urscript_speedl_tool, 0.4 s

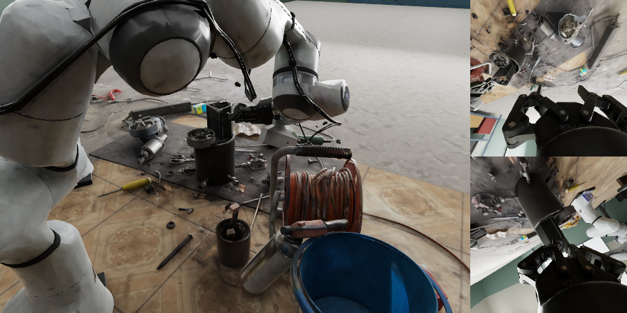R -1 396 847, -70 42 57, -71 -50 -50, 22. L -287 250 1101, 42 89 18, -43 3 90, 88. Camera 639, 0 53 85, 100 0 0

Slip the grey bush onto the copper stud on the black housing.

speedl(in_tool([-0.005, -0.001, 0.008, 0.00, 0.00, 0.00]), a=5) # right
rq_move(255) # right
speedl(in_tool([0.000, 0.000, 0.000, 0.00, 0.00, 0.00]), a=5) # left
rq_move(0) # left
